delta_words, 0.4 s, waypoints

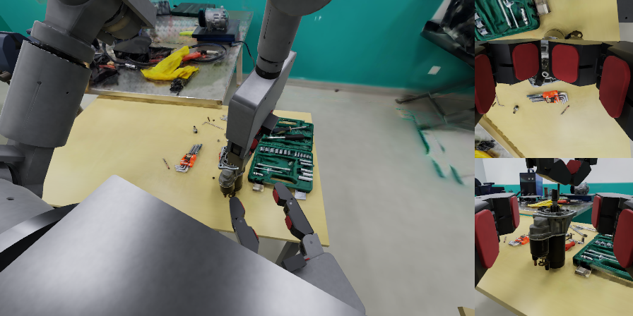R 48 467 260, -34 -3 94, 94 1 34, 106. L 18 444 381, -11 98 19, -53 11 -84, 2. Base. Head 29 50. Camera 674, 0 76 64, 100 0 0

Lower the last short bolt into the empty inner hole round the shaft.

R right 0 close 1 L right 1 down 5 away 1 close 2 B500500500 E500500
